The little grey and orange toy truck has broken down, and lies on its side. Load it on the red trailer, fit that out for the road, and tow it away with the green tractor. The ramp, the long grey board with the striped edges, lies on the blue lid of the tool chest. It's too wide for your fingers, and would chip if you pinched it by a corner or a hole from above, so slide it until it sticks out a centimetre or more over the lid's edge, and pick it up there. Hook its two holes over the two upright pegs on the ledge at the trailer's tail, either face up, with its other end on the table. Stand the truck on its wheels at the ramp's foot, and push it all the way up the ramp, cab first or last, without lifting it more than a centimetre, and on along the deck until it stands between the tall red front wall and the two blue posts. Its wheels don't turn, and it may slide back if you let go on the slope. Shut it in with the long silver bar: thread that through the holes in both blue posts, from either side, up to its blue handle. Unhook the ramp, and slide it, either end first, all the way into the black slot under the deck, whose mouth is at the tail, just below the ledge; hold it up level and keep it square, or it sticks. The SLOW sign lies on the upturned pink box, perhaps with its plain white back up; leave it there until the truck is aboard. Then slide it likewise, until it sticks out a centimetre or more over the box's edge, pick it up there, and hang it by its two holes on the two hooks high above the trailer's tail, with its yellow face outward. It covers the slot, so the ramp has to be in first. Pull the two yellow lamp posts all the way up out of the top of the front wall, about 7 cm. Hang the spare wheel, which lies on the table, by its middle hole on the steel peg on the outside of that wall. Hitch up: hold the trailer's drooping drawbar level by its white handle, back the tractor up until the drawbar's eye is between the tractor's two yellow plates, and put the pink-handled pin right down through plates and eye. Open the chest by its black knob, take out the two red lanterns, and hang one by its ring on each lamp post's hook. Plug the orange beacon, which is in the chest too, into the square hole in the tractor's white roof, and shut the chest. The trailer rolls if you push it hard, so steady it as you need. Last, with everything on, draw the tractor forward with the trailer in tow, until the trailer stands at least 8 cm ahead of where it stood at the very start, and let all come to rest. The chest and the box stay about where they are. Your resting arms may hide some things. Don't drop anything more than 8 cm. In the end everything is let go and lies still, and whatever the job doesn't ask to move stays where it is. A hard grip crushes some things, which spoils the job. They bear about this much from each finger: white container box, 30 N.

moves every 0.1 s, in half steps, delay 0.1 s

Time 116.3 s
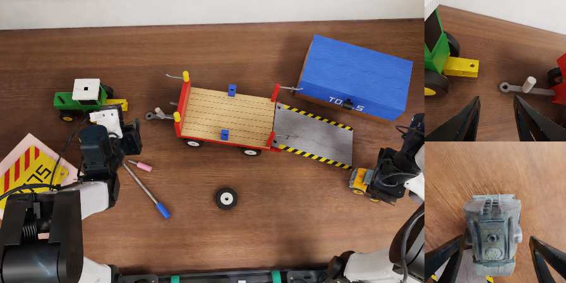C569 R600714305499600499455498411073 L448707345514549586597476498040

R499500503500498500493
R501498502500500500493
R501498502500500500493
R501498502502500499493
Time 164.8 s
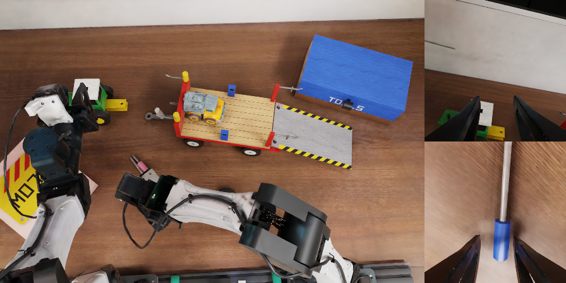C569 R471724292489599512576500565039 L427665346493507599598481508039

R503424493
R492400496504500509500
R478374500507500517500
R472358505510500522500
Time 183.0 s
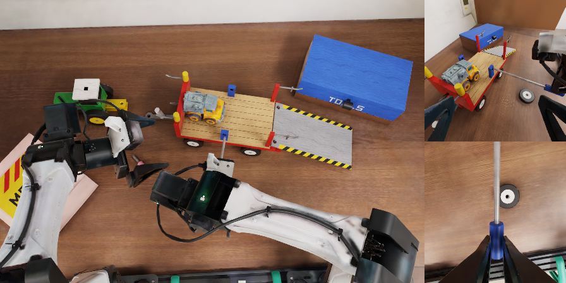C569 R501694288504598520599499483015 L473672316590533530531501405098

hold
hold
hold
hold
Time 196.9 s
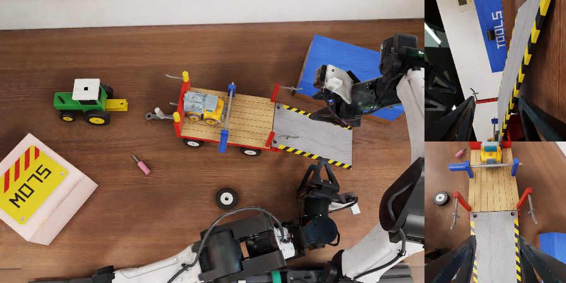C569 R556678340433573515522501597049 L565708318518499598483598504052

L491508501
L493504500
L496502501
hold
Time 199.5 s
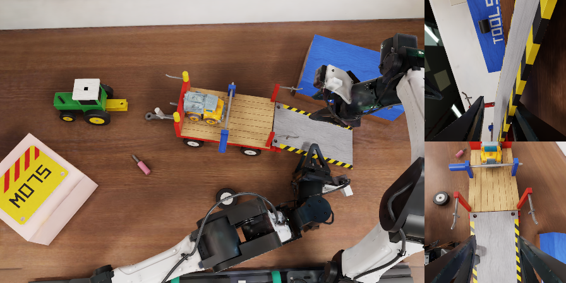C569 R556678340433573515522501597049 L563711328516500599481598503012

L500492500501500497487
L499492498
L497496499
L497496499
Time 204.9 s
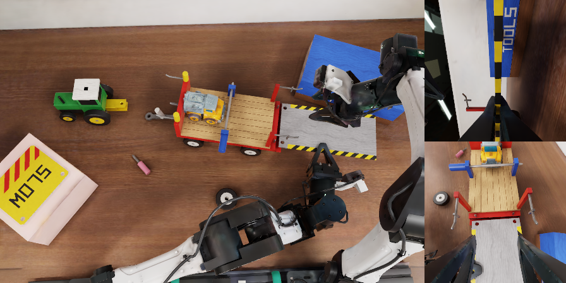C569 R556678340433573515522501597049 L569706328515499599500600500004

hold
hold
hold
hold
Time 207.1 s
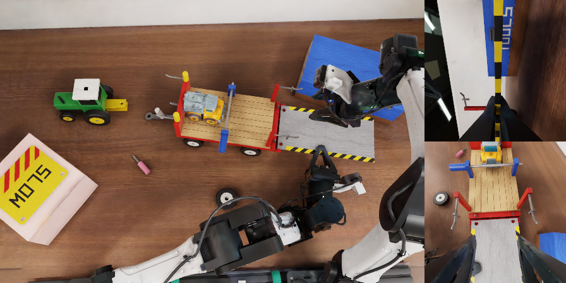C569 R556678340433573515522501597049 L568708328515500599499600500004

hold
hold
L494496502
L489496502
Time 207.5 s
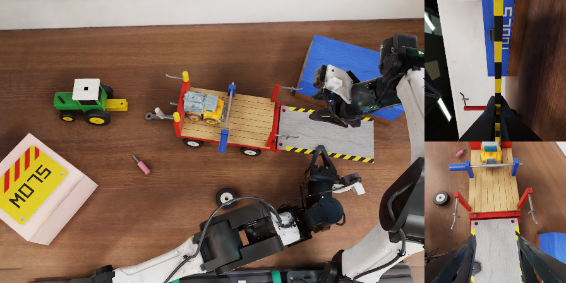C569 R556678340433573515522501597049 L568708328516500599499600500004

L488496503
L485494506
L482492505
L480492506
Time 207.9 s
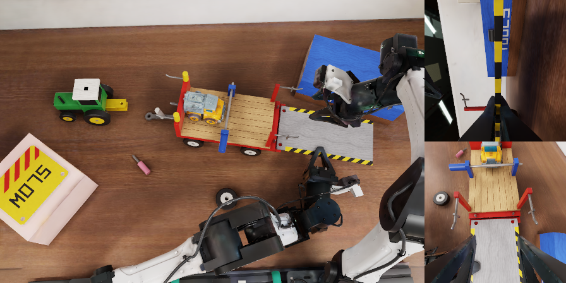C569 R556678340433573515522501597049 L568709327518500598498600501004

L483492507
L484492508498496497496
L485492510498494497496
L487492509498494494496
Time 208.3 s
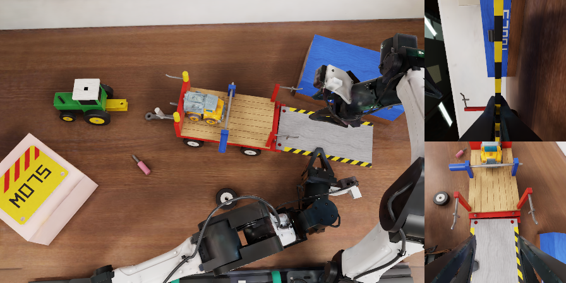C569 R556678340433573515522501597049 L567709326520500598497600501004

L487490509498494494496
L485490510498494494496
L487492509499494496496
L488494511499494498496
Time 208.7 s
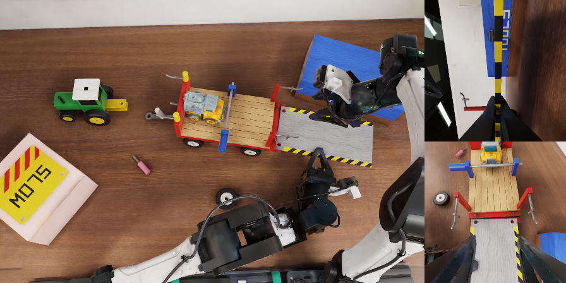C569 R556678340433573515522501597049 L567708326520500598499600500004

L490496510499494498496
L490496510499494498496
L492496506
L497498502
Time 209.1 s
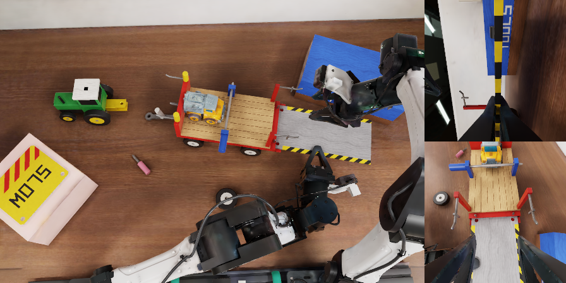C569 R556678340433573515522501597049 L565708328517501598500600499004

hold
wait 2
L490498500
L478498503
L469498504
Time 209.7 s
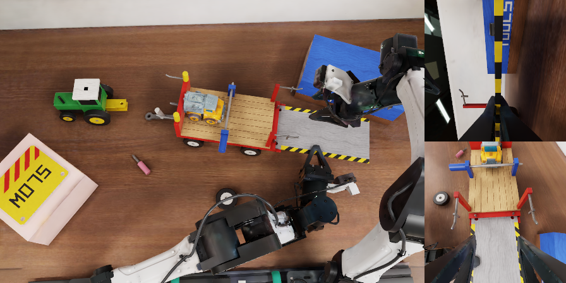C569 R556678340433573515522501597049 L564708328517501599499600499004

L467498508
L468500507
L471500508503502501496
L475500505
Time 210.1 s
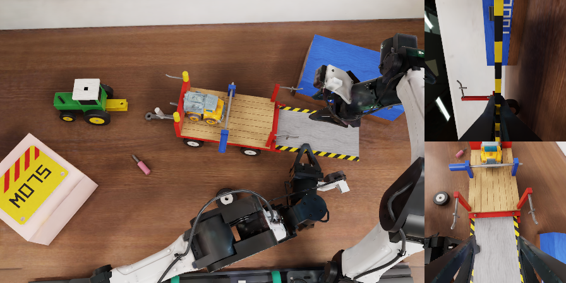C569 R556678340433573515522501597049 L557708329515501599500600499004

L481500504
L485500503
L492498503
L494498502
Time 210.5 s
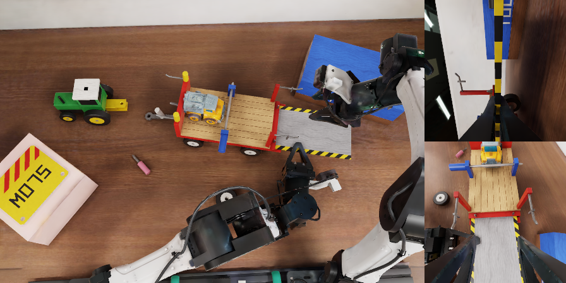C569 R556678340433573515522501597049 L554708330515501599499600499004

L492498503
L489498502
L488498503
L494498502
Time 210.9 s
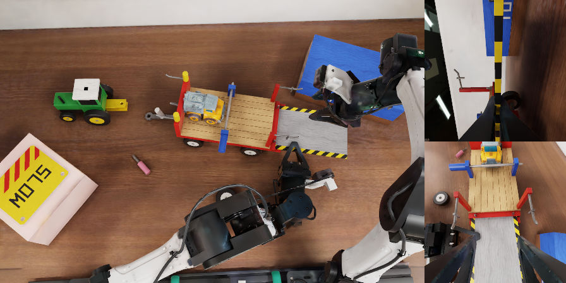C569 R556678340433573515522501597049 L551708330514501599499600499004

hold
L507498500
L509498499
L507498500
L507498500
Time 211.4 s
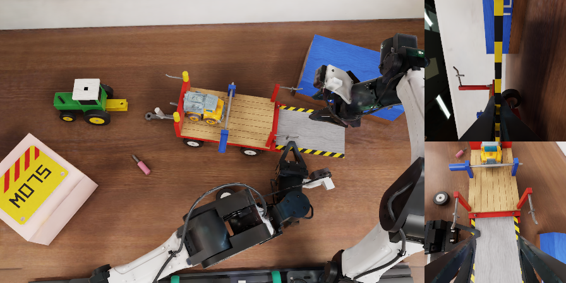C569 R556678340433573515522501597049 L550708331514501599500600499004

L509498499
L509498496
L509498496
L508500497
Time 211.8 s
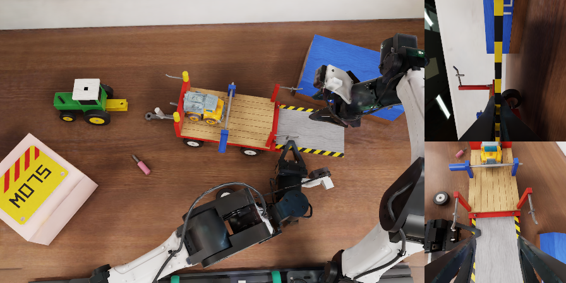C569 R556678340433573515522501597049 L550708331515500599500600500004

L507500495
L505500497
L503500498
hold
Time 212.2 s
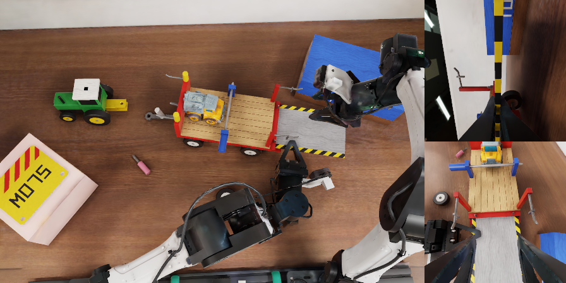C569 R556678340433573515522501597049 L550708331516500599500600500004

R524518496499498491491 L502500499500498500514
R548536492496498483491 L502500499500498500514
R559544491496498481495 L500500500500498500511
R574554491496498476500 L499500491
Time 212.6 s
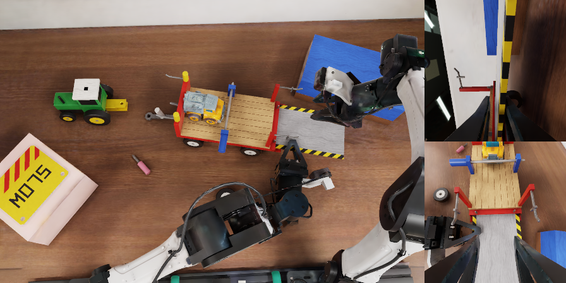C569 R559680340436576514521500598041 L550708331516500599499600500017

R580560486494498473500 L496500481
R585568483492496471500 L497502471
R566556484491496477500 L497504471
R568556483491496477500 L495504467
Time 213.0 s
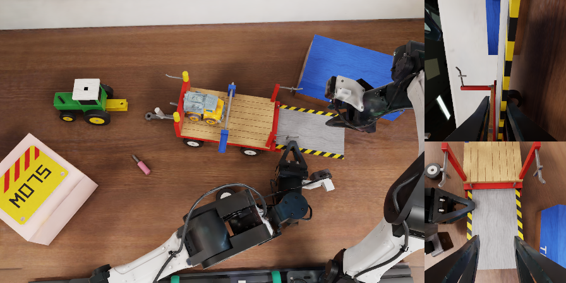C569 R570688338445583511520500598041 L550708329516500599500600500018

R574556484493496476500 L491502465
R585564483492498471500 L488500462
R568554485494498477500 L493496468
R568554483491498477500 L494492480
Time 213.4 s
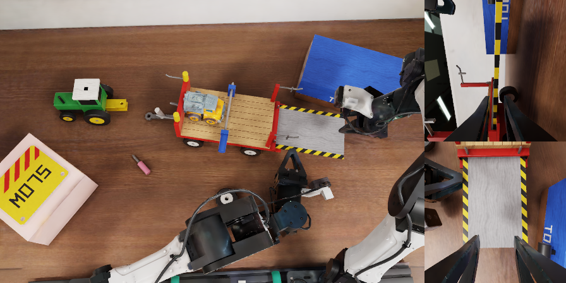C569 R579695336455589509519500598041 L550709324517500599499600500018

R572556482492496474500 L495488489
R575556483491498477500 L494488492
R554542483490498482500 L481472486498498494500
R531528486493498490500 L468454481495498489500
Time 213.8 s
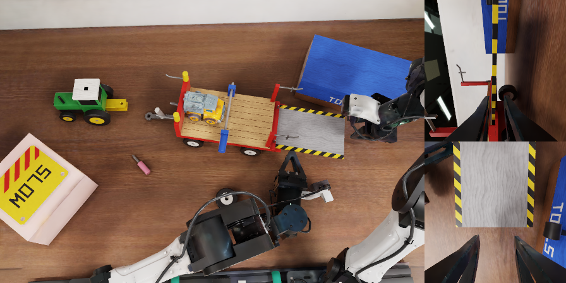C569 R588701335463593506517500599041 L548709323516501599498600500018

R518518490495500493500 L455438477494500480522
R514514493 L450434473493500476522
R513514491 L445444472490500475510
R513512491 L442452472489500476500
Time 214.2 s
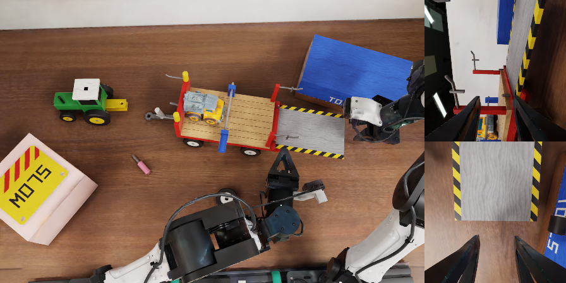C569 R588701335465593506516500599041 L541699321516502599505600498039

R512510492 L434462475490502475500
R508506497 L425470476491502472500
R503506498 L449488486492502481500
L447498490492500481500
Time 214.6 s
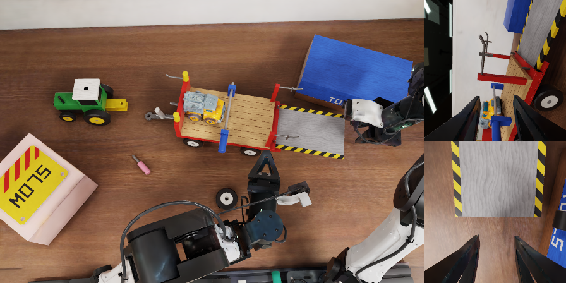C569 R590703334466594505517501599041 L529691316516504599517598493039

L437506492490502482500
L443508495493502486500
L441510502490498478500
L435516504485498471500
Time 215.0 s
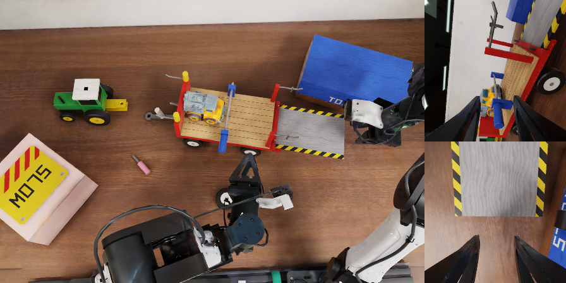C569 R590703334466594504517502599041 L521691314516506598522597490039

L436516505485498471500
L434520509482496464500
L431530509480496460500
L444528507482498466500
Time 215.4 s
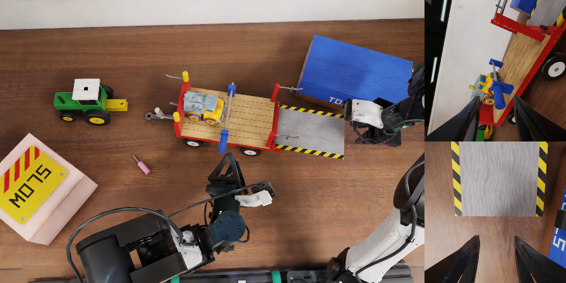C569 R590703334466594504517502599041 L508692315514511598538591484039

L444528507481498462500
L438530508478498457500
L425532510475494452500
L426530509474494448500
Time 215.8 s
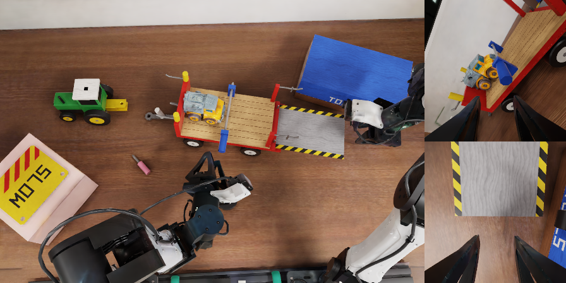C569 R590703334466594504517502599041 L496695317513518598555581478039

L434526506473496446500
L437526504472498444500
L443524502473498446500
L450522501474498448500
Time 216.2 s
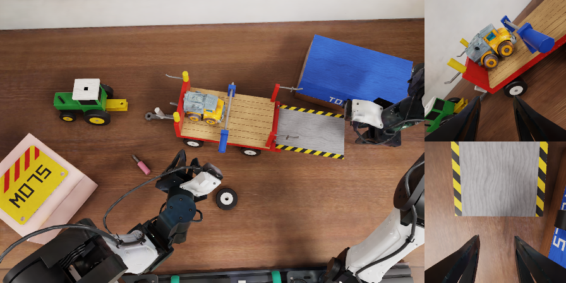C569 R590703334466594504517502599041 L485697319512524596572564474039

L455524502475500452500
L458522499476502454500
L464524500475502456500
L468524500476502458500
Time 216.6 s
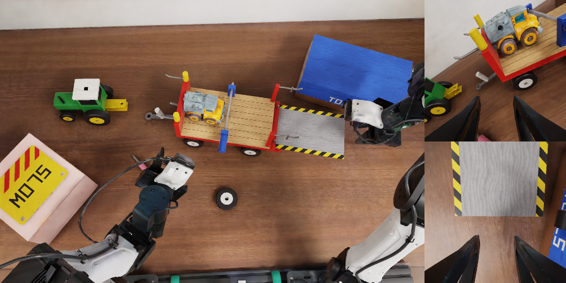C569 R590703334466594504517502599041 L473698320514531594587541473039

L473526506476502458500
L473530511475502459500
L481536525475500459500
L490534538476500458500
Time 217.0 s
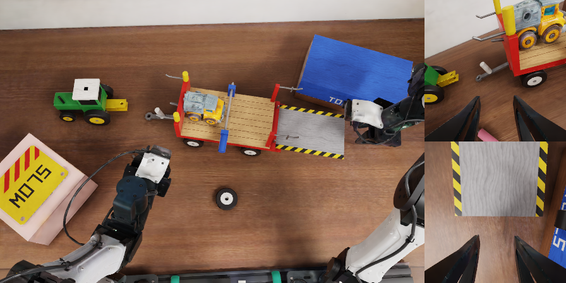C569 R590703334466594504517502599041 L466701323517538591594521474039

L498532557479498459500
L500522568482496459500
L500522568482494459500
L500522560484494462500
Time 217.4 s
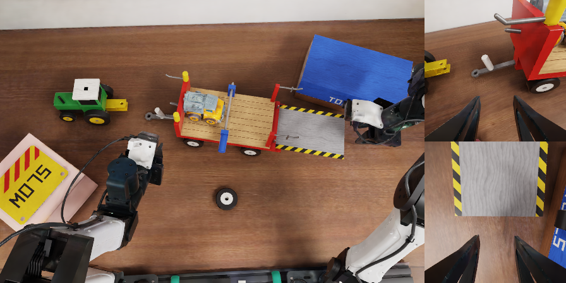C569 R590703334466594504517502599041 L464706332521543588597501477039

L499520552486494469500
L500516539489496476500
L499514534491496480500
L499516530490496482500
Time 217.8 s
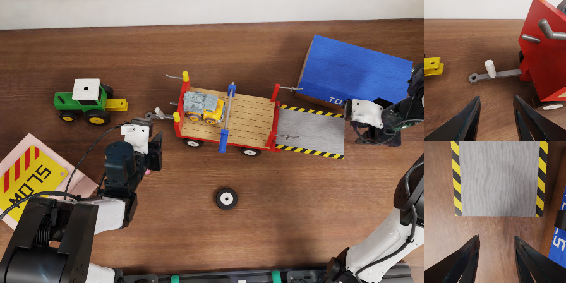C569 R590703334466594504517502599041 L463707338523545586597488480039

L498518528489496483500
L496516527492496484500
L495518525491496487500
L494520523489496488500
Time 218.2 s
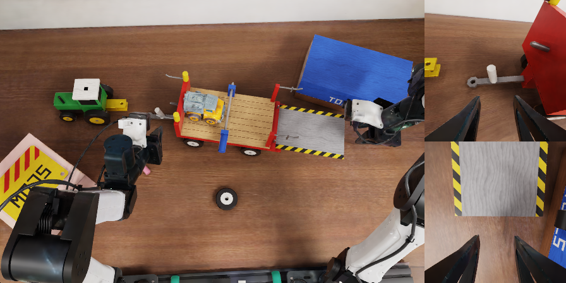C569 R590703334466594504517502599041 L463708341524545586597482482039

L495516525491496487500
L495516521492498488500
L496518512492498491500
L498516508494498495500
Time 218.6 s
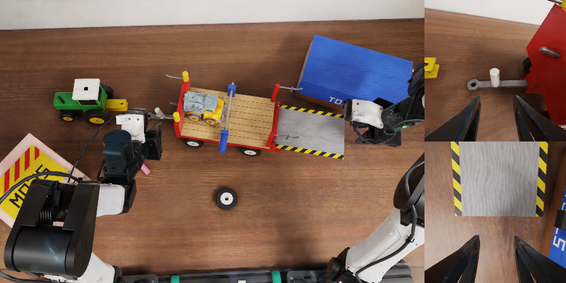C569 R590703334466594504517502599041 L463709344525546585596478484039

L498514508494500495500
L498514508493500497500
L498512508495500496500
L499510506
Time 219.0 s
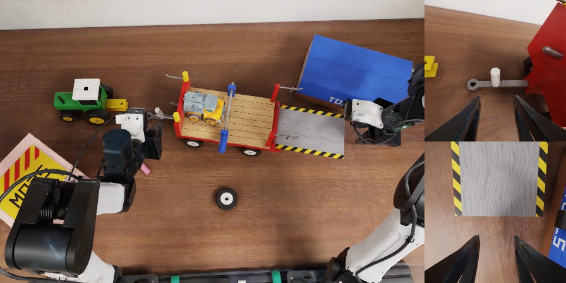C569 R590703334466594504517501599041 L463709344526546585596476484039

L497508502
hold
hold
hold
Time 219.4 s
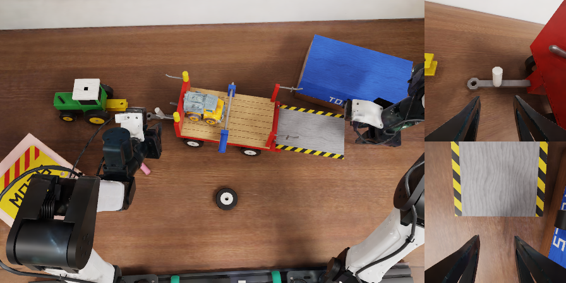C569 R590703334466594504517501599041 L462710345526547584596475485039

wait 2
R498510501 L503506512
R496522501 L506512523
R492530498 L509514530
R491532497 L511512534500502500500
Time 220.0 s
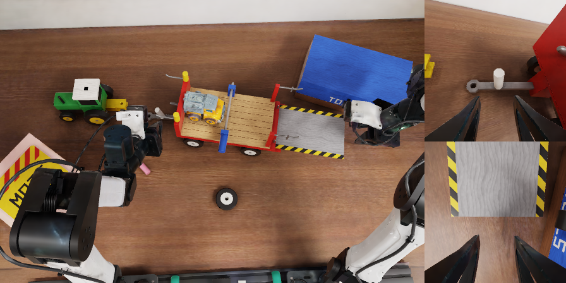C569 R590705334466594506517500599041 L463713347526548584596475485039

R491524497 L508502526
R491522497 L510500522
R492522498 L512502518
R492524498 L512504518
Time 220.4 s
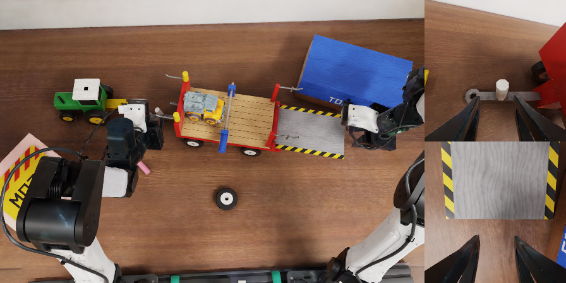C569 R590709334466594506517500599041 L463714352526548584596475485039

R492518498 L510502510
R492512498 L511502509
R493506500 L512504511
R493504500 L513504513
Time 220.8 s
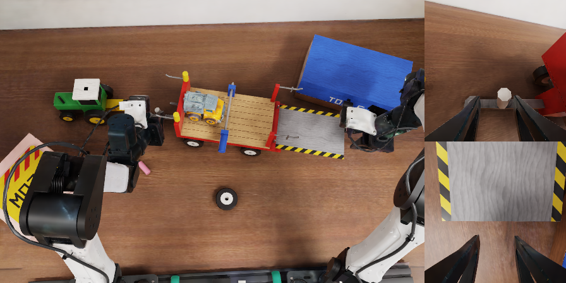C569 R590711333466594506517500599041 L463714355526547584595474485039

R493504500 L516504513
R493504500 L515504507
R493504500 L514504503
R494504502 L511504498
